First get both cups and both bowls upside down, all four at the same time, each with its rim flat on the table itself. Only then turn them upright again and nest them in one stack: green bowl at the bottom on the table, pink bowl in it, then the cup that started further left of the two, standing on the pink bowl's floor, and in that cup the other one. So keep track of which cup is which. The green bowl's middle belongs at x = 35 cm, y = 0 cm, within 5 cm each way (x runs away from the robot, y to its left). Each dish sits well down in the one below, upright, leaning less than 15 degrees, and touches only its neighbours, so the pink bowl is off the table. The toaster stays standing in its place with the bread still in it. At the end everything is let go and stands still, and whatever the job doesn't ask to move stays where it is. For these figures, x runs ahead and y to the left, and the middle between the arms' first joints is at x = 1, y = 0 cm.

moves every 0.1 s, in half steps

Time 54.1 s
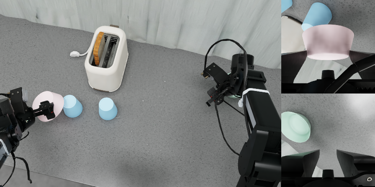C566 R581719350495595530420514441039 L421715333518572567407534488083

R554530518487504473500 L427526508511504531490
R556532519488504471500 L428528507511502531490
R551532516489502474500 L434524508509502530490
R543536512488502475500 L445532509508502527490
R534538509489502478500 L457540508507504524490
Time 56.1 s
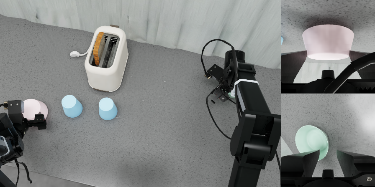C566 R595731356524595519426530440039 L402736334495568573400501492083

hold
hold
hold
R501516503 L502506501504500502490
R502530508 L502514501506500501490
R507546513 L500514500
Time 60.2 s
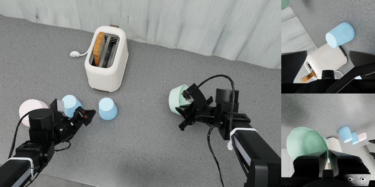C566 R537709330433561542431470434003 L465711322555559559440577479083

R434460478512496532498 L562472499496498470500
R432458475512496532498 L566472499496498470500
R434458476513496530498 L562472499496498473500
R434454478514496533498 L564470500495498472500
R433452477513496534498 L566470499494496469500
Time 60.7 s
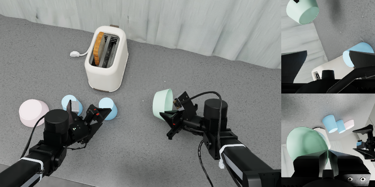C566 R522703323421542544440460431003 L481705321567548556459587474083

R441454479512496532498 L559474500495496472500
R449452489513498530498 L555470503496496473500
R458454493514498525498 L552470505496496473500
R462460495511496522498 L547470505498496474500
R475470496508498515498 L528476506501496482500
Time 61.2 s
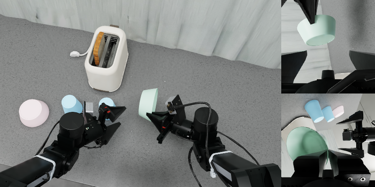C566 R512696321414523545450454427003 L494701320575537554478592468083

R484476496505498512498 L524478506500496484500
R488480498505498507498 L522480505499498486500
R489482499505498507498 L520480504499498488500
R491484500506498506498 L517480507501498489500
R492484498506498506498 L515484506501498489500
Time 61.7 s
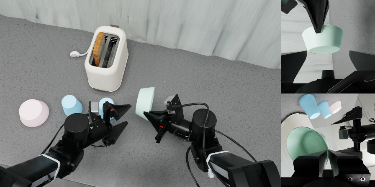C566 R510694321413518545452452426003 L499698320578531554487593466083

R492486498504498505498 L512486507500498491500
R495488497 L512484507502498492500
R495490497 L512484507502498492500
R496490498 L511484506502498492500
R497490496 L506488506
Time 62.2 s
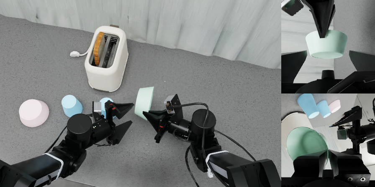C566 R509694321412516545453452426003 L502696320580527554493593464083

R497490496 L503490504
R497492496 L500494504
R496496498 L500494504
L500494504
L500494504
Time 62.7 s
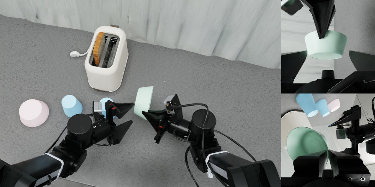C566 R509692321412515545453453425003 L502695320580526555494593464083

L500496504
L501496503
hold
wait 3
L503502504
L507504508
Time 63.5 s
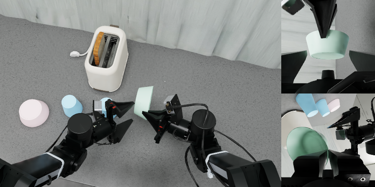C566 R509692321412515545454453425003 L502695321579526555494594465083

L505504507
L504504509
L508504511
L506504510
L506504510
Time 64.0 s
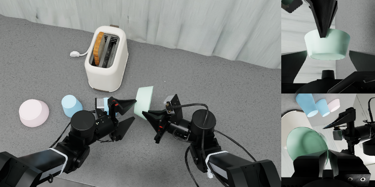C566 R509692321412515545454453425003 L504696324579526555494594465083

L508506511
L507506508
L507504508
L508504511
L508504511
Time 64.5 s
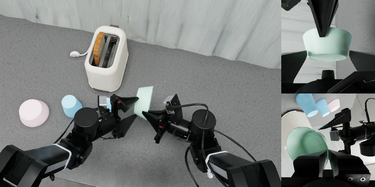C566 R509692321412515545454453425003 L506697326579526555494594465083

L509506509
L509506509
L507506508
L507508508
R498498495 L508508511
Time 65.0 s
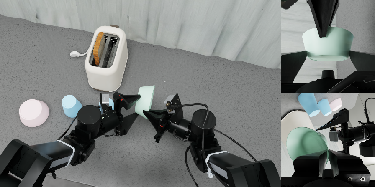C566 R510693322413516547451453427003 L507697328580525555494594466084

R495496493 L508508511
R494496490502494501498 L500500500500500500500
R491496488502492501498 L500500500
R491496488502492501498
R492496489499494502498
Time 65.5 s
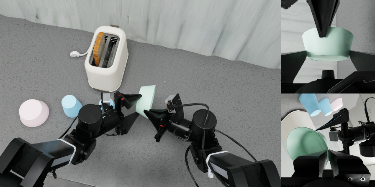C566 R510693322414516548451453427003 L508697329580525555494594466084

R492496489499494502498 L501502503500500500491
R491498491502494501498 L501502503500500500491
R493498492502494501498 L501502503500500500491
R491498491502494501498
R491498491501494503498
R493498492501494503498
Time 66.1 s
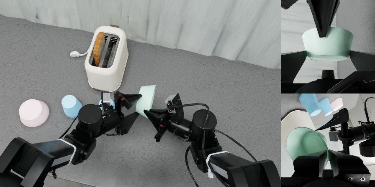C566 R510693322414516548451453427003 L508697329580524555494594467084

R491496491500494500498
R492496489500494500498
R493498492499494502498
R493498492499494502498
R493498492501494503498
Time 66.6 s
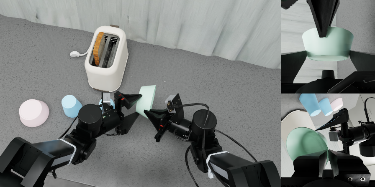C566 R510693322414516548450453427003 L508697329580524554494594467084

R491498491502492501498
R491496491502494501498
R491498491499494502498
R493498492499494502498
R499500497500496500498 L497500501
R505502503500500500498 L496500498
R504502502
